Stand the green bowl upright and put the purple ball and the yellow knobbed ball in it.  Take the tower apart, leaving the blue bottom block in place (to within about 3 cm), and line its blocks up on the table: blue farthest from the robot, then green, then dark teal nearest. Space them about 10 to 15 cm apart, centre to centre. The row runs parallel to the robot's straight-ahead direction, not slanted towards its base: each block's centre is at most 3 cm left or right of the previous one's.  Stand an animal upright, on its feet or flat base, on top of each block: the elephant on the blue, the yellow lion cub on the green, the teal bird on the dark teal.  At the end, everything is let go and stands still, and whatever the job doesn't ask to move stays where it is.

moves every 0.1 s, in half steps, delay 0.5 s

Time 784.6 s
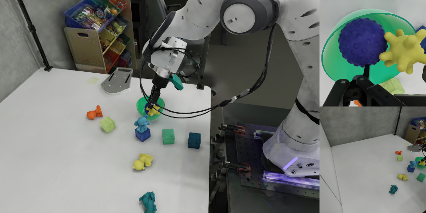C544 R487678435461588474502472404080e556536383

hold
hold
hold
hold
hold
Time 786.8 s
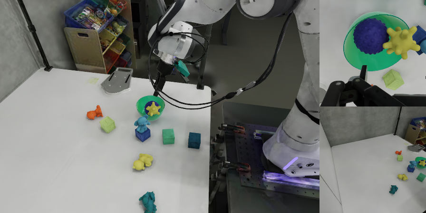C544 R495658441465591478504478403088e565525378

R482498379536444472500e510488434
R482496385536446472500e507494437
R481504388538446473500
R478512388536446475500
R478538388536446472500
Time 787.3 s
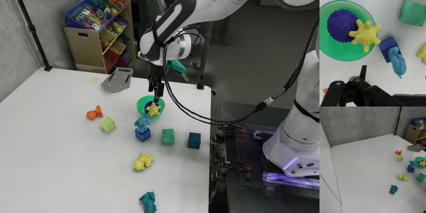C544 R491653415490599487535492407088e571517365

R478564390537446469500
R478598403538448468500
R470620412538450468500
R466630427535458470500
R464632437532462473500e415626419
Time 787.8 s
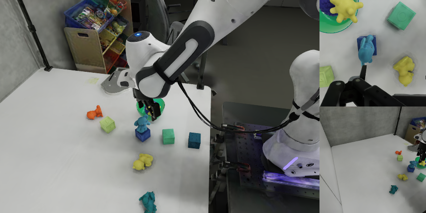C544 R487653390507599511567503426088e570518350

R464616454527470476500e427616438
R467600465522476480500
R472574476516484485500
R476554486513488487500
R482534494508494491500
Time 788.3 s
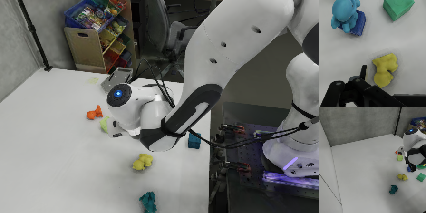C544 R486671369515593534588504452088e563529334

R487522500507498492500
R492514503505502494500
R495512504504502495500
R498512504504504495500
R498512504504504495500
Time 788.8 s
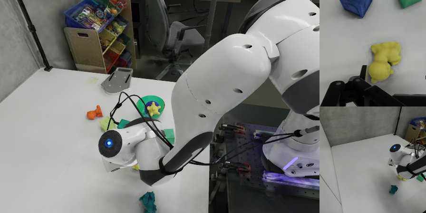C544 R482684363516588545593501464088e556541326

R498512504504504495500
R498512504504502495500
R499512506504502495500
R499512506504502495500
R501514504501502494500
R501514504501504494500
R501514504501504494500
R500528513499502486500
R500544523496502478500
R501566534494502472500
R502584542491500469500
R508592542492500476500
R511596537491502482500
